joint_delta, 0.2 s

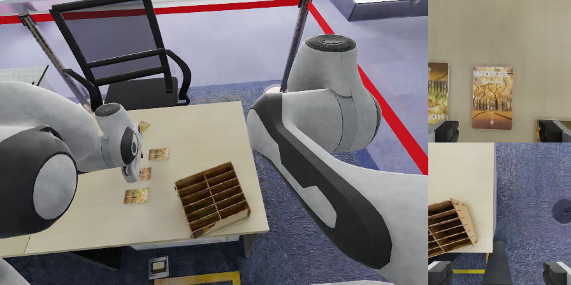R joints -1 -40 1 -153 -1 114 45, 336 -253 309, 1 -2 -100, 0 -100 2, 78. L joints -26 18 19 -137 -13 152 -42, 494 208 59, -2 0 -100, 100 3 -2, 69. Camera 34 -61 777, 59 -2 -81, -9 -100 -4

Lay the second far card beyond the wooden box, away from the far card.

L508488500478499526526502
